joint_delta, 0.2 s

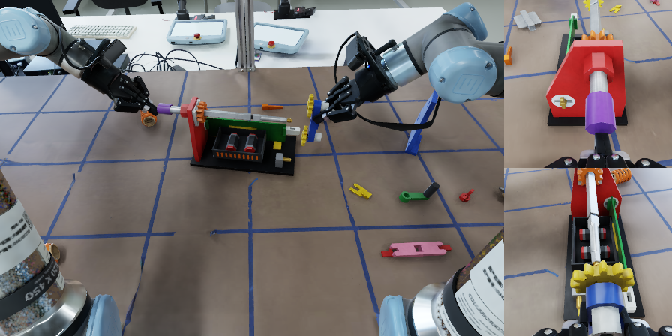R joints 76 -83 119 -124 -45 -95, 523 -172 171, 13 70 -71, 98 -18 0, 28. L joints -72 -117 -92 -89 49 -230, 594 242 144, -14 -73 -67, -98 19 0, 0. Camera -16 -11 612, 65 0 -76, -2 -100 -2

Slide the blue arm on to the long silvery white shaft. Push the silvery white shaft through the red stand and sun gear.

R500500500500500500472 L495503497503498495501
